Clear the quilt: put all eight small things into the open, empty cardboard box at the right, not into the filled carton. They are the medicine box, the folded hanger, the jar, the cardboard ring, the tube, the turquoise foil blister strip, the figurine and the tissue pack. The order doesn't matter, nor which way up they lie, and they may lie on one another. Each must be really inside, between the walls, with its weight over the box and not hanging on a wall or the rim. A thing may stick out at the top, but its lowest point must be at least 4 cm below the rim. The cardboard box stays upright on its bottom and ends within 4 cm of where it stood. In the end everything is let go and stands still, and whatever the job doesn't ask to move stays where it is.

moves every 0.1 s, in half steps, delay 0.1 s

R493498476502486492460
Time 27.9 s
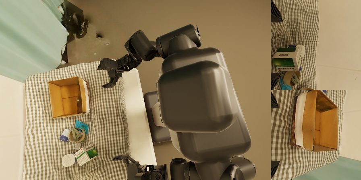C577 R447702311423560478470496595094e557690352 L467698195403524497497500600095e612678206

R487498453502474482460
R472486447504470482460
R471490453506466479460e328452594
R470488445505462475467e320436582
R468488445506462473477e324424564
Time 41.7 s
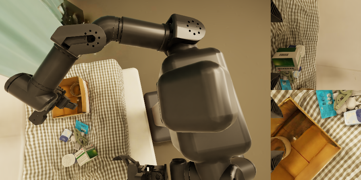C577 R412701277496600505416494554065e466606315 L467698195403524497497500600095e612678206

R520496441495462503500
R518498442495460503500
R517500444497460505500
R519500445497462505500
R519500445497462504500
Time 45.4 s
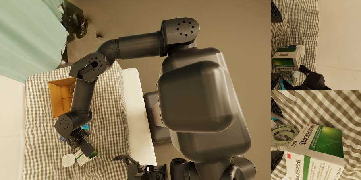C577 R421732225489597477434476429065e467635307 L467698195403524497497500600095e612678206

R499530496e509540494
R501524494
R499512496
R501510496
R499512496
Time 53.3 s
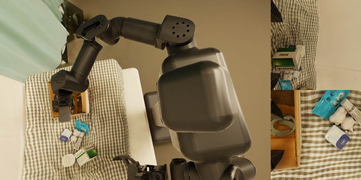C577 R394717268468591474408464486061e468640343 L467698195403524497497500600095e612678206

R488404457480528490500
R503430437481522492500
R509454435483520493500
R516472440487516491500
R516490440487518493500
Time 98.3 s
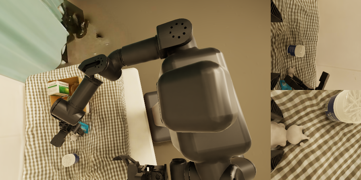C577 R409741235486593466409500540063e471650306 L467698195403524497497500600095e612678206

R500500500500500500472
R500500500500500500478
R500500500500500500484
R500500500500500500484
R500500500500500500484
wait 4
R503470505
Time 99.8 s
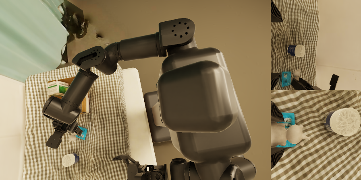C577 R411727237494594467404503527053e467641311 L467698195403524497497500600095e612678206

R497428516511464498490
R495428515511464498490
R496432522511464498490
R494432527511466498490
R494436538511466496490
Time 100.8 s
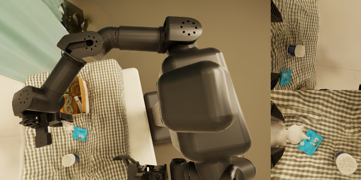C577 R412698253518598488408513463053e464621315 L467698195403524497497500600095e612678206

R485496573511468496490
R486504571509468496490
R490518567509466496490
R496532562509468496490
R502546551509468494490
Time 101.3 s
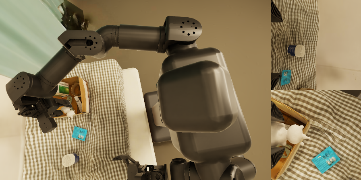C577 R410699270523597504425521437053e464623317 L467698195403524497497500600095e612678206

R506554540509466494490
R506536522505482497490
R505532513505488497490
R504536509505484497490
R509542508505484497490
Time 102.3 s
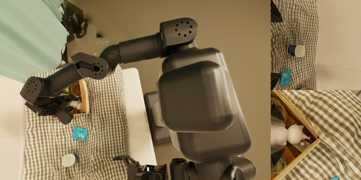C577 R412716278524595519448530420053e468638303 L467698195403524497497500600095e612678206

R502514498
R502514498
R502514498
R502512498
R500506498
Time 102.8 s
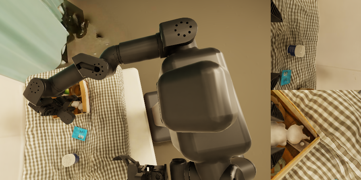C577 R413719279524595519448529420053e469640303 L467698195403524497497500600095e612678206

hold
hold
hold
hold
R500500498500500500514
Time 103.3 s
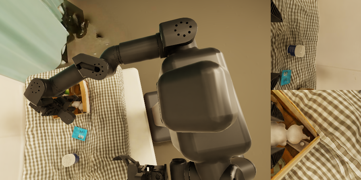C577 R413720278524595519448529420053e469640303 L467698195403524497497500600095e612678206

R500500500500500500509
R500500500500500500507
hold
hold
hold
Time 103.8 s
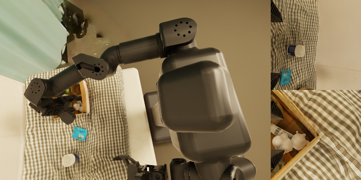C577 R413720278524595519448529420061e469640303 L467698195403524497497500600095e612678206

hold
hold
hold
hold
hold
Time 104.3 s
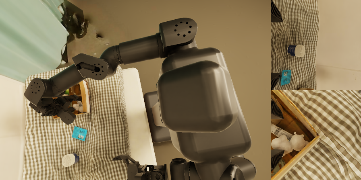C577 R413720278524595519448529420061e469639303 L467698195403524497497500600095e610679204

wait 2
R492470498 L481502514499506485486
R486442497 L461502529500514471486
R481424494495508503500 L448480534500518471488e388564420
R481426494495516503500 L445480532498518471495e354566425
R488454498497512504500e479454563 L463478513495510487500
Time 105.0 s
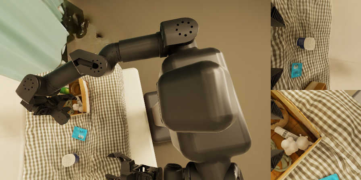C577 R410708278525595516442528424061e467634308 L460702202413549508508498600081e593688196

R495464495495514505500 L460476514496510489500
R496466491491526504500 L460498529499514473500
R492452498491532506500 L441484531500516471500
R496454499491532506500 L439480530500516471500e315452377
R499456506491532506500 L438494524496516460500e311420364
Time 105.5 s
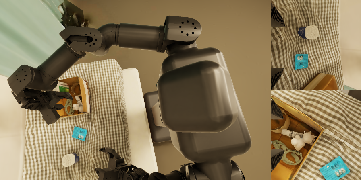C577 R408698278523597505424521438061e464623324 L451700209423562516518496598081e560693186

R502458513491532506500 L427490530495518452500e292392366
R503474507495518505500 L438484516496514460500e329396386
R505482507495514503500 L431482508494506460500e337386406
R507486514495518503500 L423488507491500463500e351388439
R506482522493522505500e509472545 L421496517492498470500e370402476
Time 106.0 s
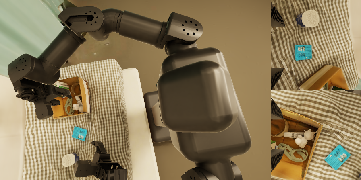C577 R409693281519598496413515454061e465618335 L440699217440577522525492596081e535680170

R506486509495512503500e507476526 L450498516495500485500
R505490517498512502500 L457504522497502487500
R508494520495518503500 L447512532498502481500
R509492524495522505500 L437510538496502479500e412426531
R510492510496514501500 L459504522497500487500e443436509
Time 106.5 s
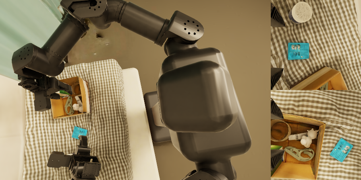C577 R410690287514598488405510470061e468614346 L425702225458588521525489596081e510664173

R510494512496514501500 L467520514495500487500
R509496518495518503500 L467548520496500481500
R510496522493520505500 L464556527496500479500
R508496512495512503500 L476534516498500487500e463458529
R509496514496514501500 L486538509498500487500e469456524
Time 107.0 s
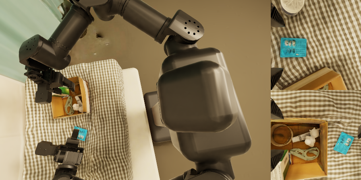C577 R412690291510598483402507483061e470613354 L417710230469593519524489597081e498654182

R511496517495520503500 L487558503493500482500
R509496524495522505500 L490570510494500478500
R508496512495512503500 L493540507497500487500
R511496518493518503500 L494540499497500493500
R515498527491530504500 L495558503499500494500e487484536
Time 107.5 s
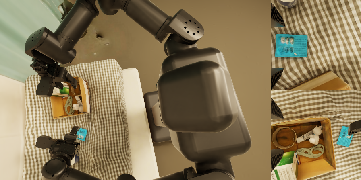C577 R414689296503597478400503499061e474614362 L415722233482597517523487597081e491646193

R519498537491534504500 L501542504e491486527
R520498535491532504500 L500514492
R519496537491532506500 L497500495
R519496537491534506500e536530544 L499500496
R518496534491534506500e535530540
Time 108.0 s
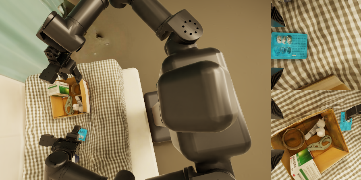C577 R418689306490595471405499530061e482617373 L415729234484597516522487597081e489644196

R518498532491534506500
R517498536491534504500
R517496538489534504500 Le496488499
R515496538491534506500 Le496486497
R515498538491534506500 L497500493
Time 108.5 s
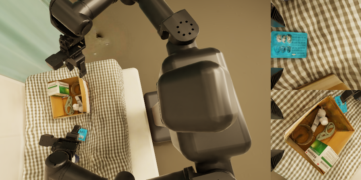C577 R422688316473591469421497561061e493622384 L414729233484597516522488597081e489643196

R514498533491530506500
R512500531493526505500
R512500523493520503500
R506500511496512501500
R504500509498510502500
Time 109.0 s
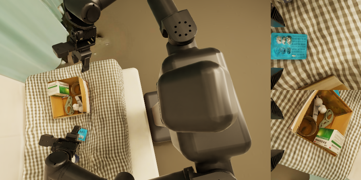C577 R425688323464588471435499576061e503623390 L415729234484597516522488597081e489642196

R506500509498510502500
R507502514498512502500
R506502509496512501500
R506502509496510501500
R506502511498510502500 Le498488498
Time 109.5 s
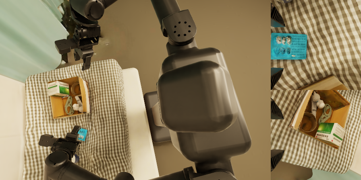C577 R426687326459587472444499583061e508622393 L414729233484597516522487597081e489642196

R505502507498506500500 Le496488497
R504502501 L500500490
hold
L504502503
hold
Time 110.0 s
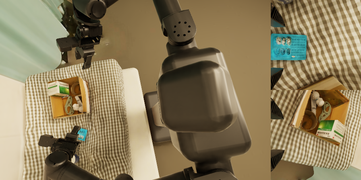C577 R426687327458587473446500584061e509622393 L415729233484597516522488597081e489641195

hold
hold
hold
hold
hold
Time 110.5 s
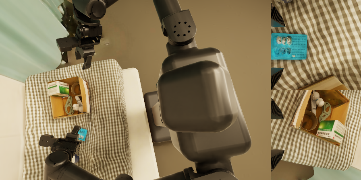C577 R426687327458587473446500584061e509622393 L414729233484597516522488597081e489641196

L495520503499500504500
L491538506498502508500
L499534504
L501530504
L497530505
L501532504
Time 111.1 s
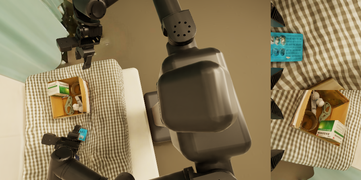C577 R426687327458587473446500584061e509622393 L412735235481597516524489596081e489643197

L500526500
L500516500
L502514500
L502516500
L502520502
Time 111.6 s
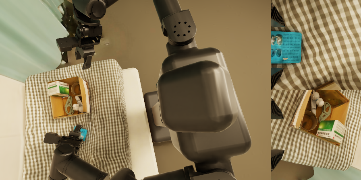C577 R426687327458587473446500584061e509622393 L412739235481597516524489597081e489645200

L502520502
L502518502
L502512500
L502506500
L504506501
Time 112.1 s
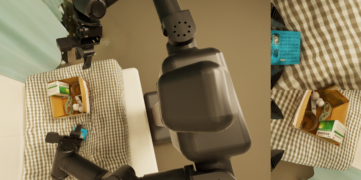C577 R426687327458587473446500584061e509622393 L412742235480597516523489597081e489646202

L504506501
L504504501
L504504501
L504504501
L504504501
L502502500500500500475
L498498500500500500475
L500496498500500500479
L502500498498500500487
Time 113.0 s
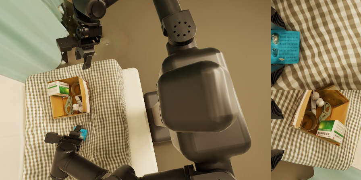C577 R426687327458587473446500584061e509622393 L411741235480597516523489597070e489645202

L502500498500500500487
L502500500500500500487
hold
hold
hold
